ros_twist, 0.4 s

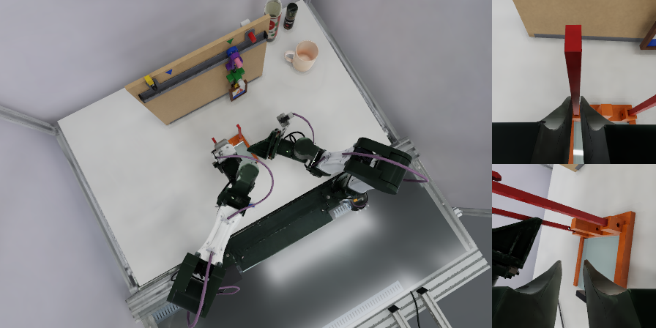R 298 -51 85, 76 63 -16, 18 -45 -87, 23. L 348 56 121, 97 6 -25, 7 -100 0, 8. Camera 166 55 958, 10 -6 -99, -49 -87 1

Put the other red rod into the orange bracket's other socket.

right_twist: {linear: {x: 0.000, y: 0.000, z: 0.000}, angular: {x: 0.00, y: 0.00, z: 0.00}}
right_gripper: {position: 0.023}
left_twist: {linear: {x: -0.001, y: -0.001, z: -0.002}, angular: {x: 0.00, y: 0.00, z: 0.00}}
left_gripper: {position: 0.000}
